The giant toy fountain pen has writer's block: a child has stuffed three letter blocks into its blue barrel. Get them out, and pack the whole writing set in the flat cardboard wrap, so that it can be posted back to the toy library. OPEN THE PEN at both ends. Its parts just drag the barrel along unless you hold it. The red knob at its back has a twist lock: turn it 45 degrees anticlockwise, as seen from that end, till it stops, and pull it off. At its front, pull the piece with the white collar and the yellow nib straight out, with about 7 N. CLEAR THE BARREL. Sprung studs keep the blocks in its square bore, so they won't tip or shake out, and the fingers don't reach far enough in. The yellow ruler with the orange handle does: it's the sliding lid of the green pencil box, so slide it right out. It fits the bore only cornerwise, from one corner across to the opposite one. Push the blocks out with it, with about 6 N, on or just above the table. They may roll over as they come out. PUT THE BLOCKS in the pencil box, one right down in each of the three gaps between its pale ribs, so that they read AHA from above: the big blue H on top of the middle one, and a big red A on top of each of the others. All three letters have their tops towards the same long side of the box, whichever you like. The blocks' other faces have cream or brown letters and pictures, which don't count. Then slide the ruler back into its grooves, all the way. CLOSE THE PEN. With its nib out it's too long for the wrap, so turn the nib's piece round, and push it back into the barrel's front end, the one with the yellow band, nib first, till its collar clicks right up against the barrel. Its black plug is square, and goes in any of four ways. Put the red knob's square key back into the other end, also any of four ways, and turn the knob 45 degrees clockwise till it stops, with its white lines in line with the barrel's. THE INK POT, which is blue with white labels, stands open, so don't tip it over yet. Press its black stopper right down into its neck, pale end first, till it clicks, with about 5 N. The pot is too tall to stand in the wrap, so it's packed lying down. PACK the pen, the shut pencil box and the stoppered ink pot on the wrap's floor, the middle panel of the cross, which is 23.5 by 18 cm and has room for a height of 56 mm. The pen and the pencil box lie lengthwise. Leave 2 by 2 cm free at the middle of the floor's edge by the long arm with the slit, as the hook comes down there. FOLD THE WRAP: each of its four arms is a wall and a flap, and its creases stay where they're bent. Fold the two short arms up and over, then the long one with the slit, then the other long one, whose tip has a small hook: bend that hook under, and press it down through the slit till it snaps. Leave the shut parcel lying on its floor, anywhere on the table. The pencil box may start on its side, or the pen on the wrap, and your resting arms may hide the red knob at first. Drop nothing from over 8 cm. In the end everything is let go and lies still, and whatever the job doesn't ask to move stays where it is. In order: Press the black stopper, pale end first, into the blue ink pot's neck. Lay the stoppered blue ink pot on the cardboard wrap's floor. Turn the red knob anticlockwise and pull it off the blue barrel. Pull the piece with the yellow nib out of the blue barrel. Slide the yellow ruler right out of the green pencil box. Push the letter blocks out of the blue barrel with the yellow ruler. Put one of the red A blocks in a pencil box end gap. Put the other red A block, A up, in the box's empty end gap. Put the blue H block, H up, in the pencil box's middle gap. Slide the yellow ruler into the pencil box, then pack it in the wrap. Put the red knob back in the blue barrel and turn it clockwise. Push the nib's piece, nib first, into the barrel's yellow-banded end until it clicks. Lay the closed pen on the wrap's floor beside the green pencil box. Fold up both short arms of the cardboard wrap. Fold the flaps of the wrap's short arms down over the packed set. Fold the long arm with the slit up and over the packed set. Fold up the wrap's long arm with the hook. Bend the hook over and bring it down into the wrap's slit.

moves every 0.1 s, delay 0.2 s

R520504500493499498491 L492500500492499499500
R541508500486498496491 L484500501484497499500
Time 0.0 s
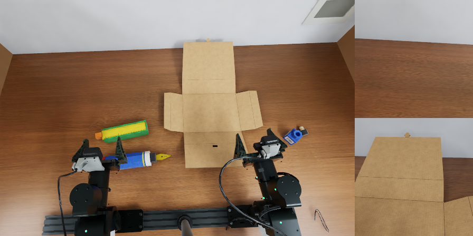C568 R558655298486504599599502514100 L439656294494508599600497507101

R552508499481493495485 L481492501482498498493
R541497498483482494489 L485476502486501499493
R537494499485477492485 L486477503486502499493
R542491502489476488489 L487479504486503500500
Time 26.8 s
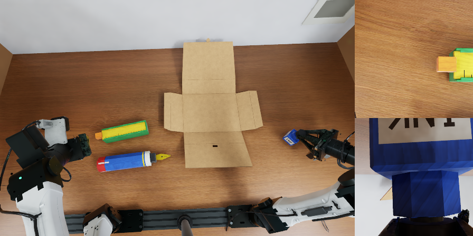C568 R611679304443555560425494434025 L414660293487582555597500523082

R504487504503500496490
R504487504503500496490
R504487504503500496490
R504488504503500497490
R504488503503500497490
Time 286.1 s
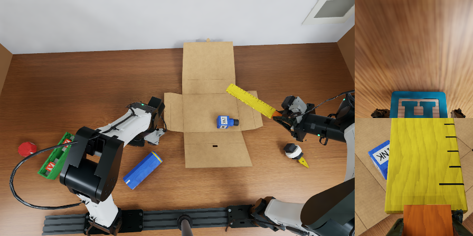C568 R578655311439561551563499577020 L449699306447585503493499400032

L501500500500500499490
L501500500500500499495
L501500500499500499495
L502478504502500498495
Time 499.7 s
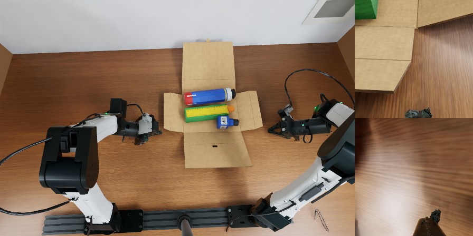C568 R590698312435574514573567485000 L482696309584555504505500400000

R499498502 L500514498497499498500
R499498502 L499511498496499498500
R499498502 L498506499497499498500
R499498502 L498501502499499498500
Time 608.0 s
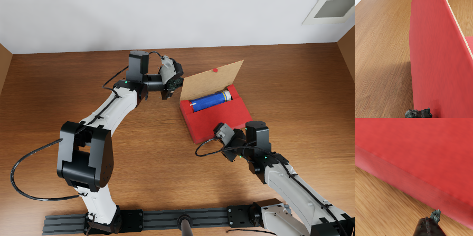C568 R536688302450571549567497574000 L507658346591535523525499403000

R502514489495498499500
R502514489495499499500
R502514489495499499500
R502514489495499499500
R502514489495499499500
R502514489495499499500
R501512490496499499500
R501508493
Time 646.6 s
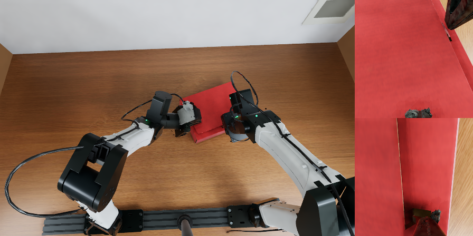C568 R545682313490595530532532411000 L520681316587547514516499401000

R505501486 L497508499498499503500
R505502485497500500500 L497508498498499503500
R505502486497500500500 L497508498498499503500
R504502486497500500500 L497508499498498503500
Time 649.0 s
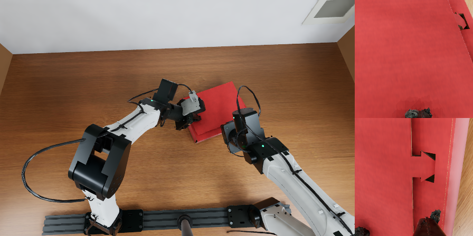C568 R540679306480583552530556423000 L520682323577563501515483402000

R500520480506501501500 L481499569512496516500
R503528483500501499500 L481501567511496516500
R506535487496502497500 L481502567511497516500
R507532489494502496500 L483502553511497512500
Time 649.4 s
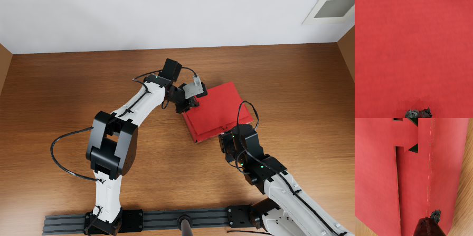C568 R537681302475575561527566430000 L518683338568573501517485403000

R507532488494501495500 L483507544511497510500
R506528491496501496500 L483512535508497509500
R505519496497500497500 L485517527507497508500
R505510498498500498500 L486521517506497506500
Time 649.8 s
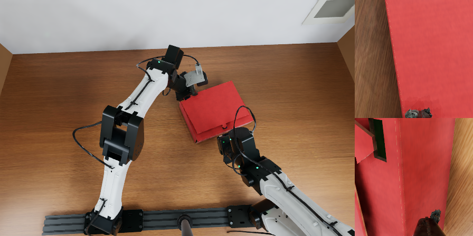C568 R537686303475575561526566429000 L517683349563578504518491402000

R505506498 L488520511504497506500
R503505497 L491525503501498506500
R504506496 L494527498500499507500
R504506496 L495530496499499507500
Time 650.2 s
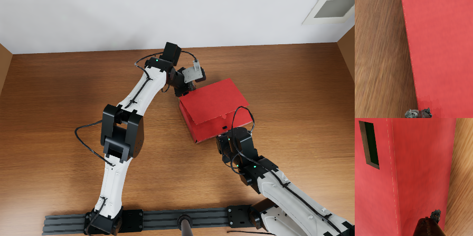C568 R537687304476576561526565429000 L516684354563577510520497402000

R504507496 L497526495498500506500
R504506496 L499522494497500505500
R504506496 L500519494497501504500
R504506496 L501517496498501503500
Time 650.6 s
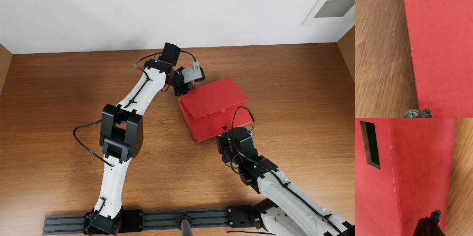C568 R536687304476576561526565429000 L515684356563577514521501402000

R504506496 L502515497499501503500
R504506496 L502514497499501503500
R504506496 L502515497499501503500
R504506496 L502515497498501503500
R503506496 L502515497498501503500
R503506495 L502514497499501503500
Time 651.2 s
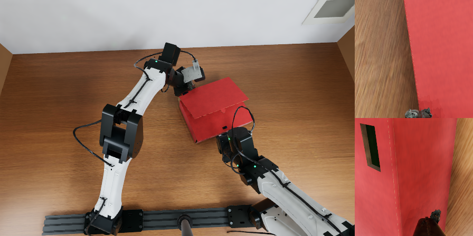C568 R537687304476576561526565429000 L515684356562577514521501402000

R502506495 L502514497499501503500
R502506495 L502514497499501503500
R502506495 L502514497499501503500
R502506495 L502515497499501503500
R502506495 L502515497499501503500
R502506496 L502515497498501503500
R502505496 L502515496498501503500
R502504497 L502514497499501503500
R502503497 L502514497499501503500
R502503497 L502514497499501503500
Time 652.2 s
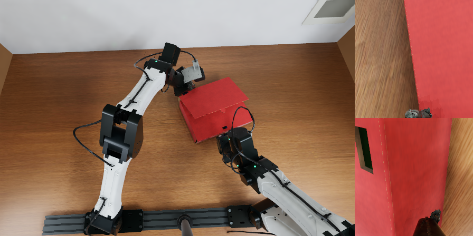C568 R537688303476576560527565429000 L515684356562577514521501402000

R502503497 L502515497499501503500
R501503498 L502514497499501503500
R501503498 L502515497498501503500
R501502498 L502515497498501503500
R501502498 L502514497499501503500
R501502498 L502514497499501503500
R501501499 L502514497499501503500
L502514497499501503500
L503518496498502503500
L503521495498502504500
L504522495498502504500
L504522495498502504500
L503522495498502504500
L503522495498502504500
L503522495498502504500
L503518496498502503500
L502514497499501503500
L502514497499501503500
L502515497499501503500
L502515497499501503500
L502515497498501503500
L502515496498501503500
L502514497499501503500
L502514497499501503500
L502515497499501503500
L502515497499501503500
L502515497498501503500
L502515496498501503500
L502514497499501503500
L502514497499501503500
L505511496
L507508496500500502500
L504501498500498500500
L500495499499496498500
L501488497498496497500
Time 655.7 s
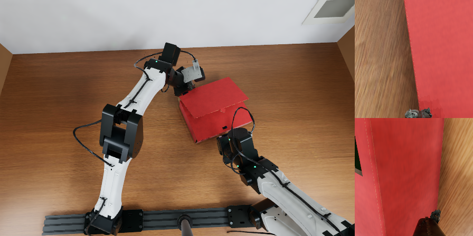C568 R537689303476577559527564428000 L515685356562577516522503402000

L501483498498496496500
L500488504499498497500
L499494510
L498496515
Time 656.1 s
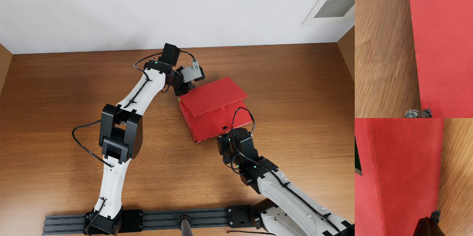C568 R537689303476577559527564428000 L515685357562577517525501403000

L496498519502500497500
L496499518502501497500
L498487519505501496500
L502473520508502494500
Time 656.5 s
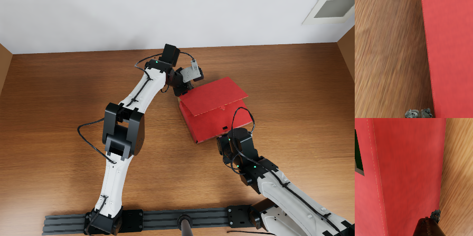C568 R537689303476577559527564428000 L513693358559580512527495404000

L504458519510501492500
L503448517511500491500
L503449515510500491500
L503449515510500492500
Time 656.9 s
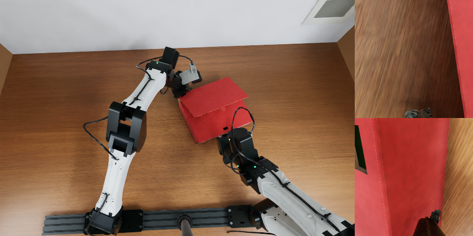C568 R537689303476577559527564428000 L512696358558581510526493404000

L503449515510501492500
L503449515511500492500
L503449517511500491500
L504449517511501491500
L503449516511501491500
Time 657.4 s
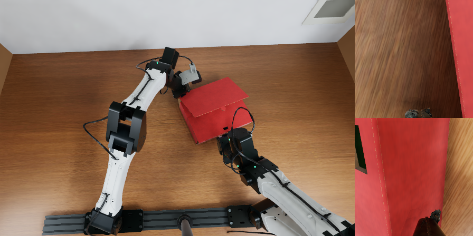C568 R537689303476577559527564428000 L512696358558581510527492404000

L504449516511501491500
L504449516511501491500
L504449516511501491500
L504449516511501491500
L504449516511501491500
L504451515511501492500
L504457511509501494500
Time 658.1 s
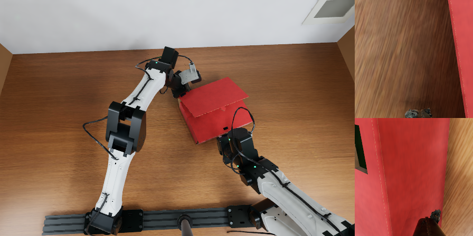C568 R537689303476577559527564428000 L512694359560579511527493404000

L504468506507501496500
L504481503504501498500
L502488502503500499500
L502489502
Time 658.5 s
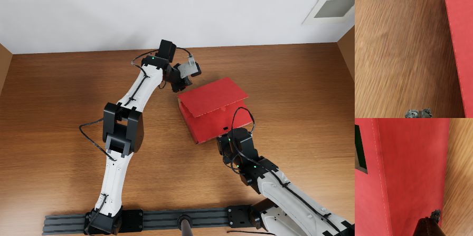C568 R537689303476577560527564428000 L513686362563576515526497404000

L502489501
L502489501
L502490500
L502490500
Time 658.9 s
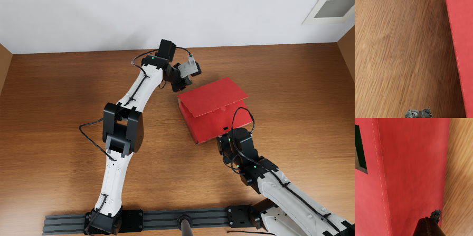C568 R537689303476577559527564428000 L513686362563576516526498404000

L502490500
L502490500
L502490500
L501491500
L501493500
L502493500
L502493500
